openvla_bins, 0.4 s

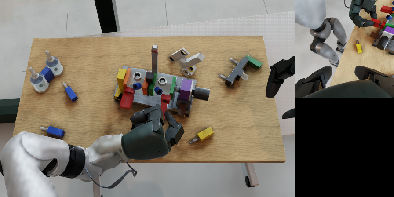R 242 9 613, -57 64 52, -35 -76 55, 41, tips -28 53 125, -26 100 122, -53 37 50. L 32 32 712, 29 -63 72, 96 16 -25, 14, tips 16 70 117, 19 90 114, 49 35 46. Camera 803, -3 -46 -89

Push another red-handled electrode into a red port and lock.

128 128 128 128 128 128 120 128 128 128 128 128 128 128 128 128 127 128 129 131 146 120 0 128 128 128 128 128 128 128 128 128
